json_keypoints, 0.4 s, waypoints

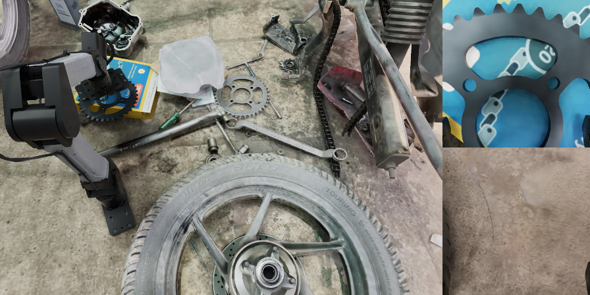R 277 -443 300, 47 1 -88, 1 -100 -1, 98. L 79 732 73, -4 46 -89, 99 15 3, 98. Camera 152 13 771, 22 46 -86, 91 -42 0
{"right": {"points": [219.8, -444.8, 406.1, 275.9, -384.0, 301.0, 277.4, -502.1, 299.8]}, "left": {"points": [84.0, 676.5, 179.7, 137.6, 740.8, 75.3, 20.7, 723.4, 71.6]}}

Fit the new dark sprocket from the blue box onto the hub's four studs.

{"left": {"points": [82.0, 680.7, 170.1, 134.6, 742.8, 64.0, 18.0, 723.4, 60.7]}}
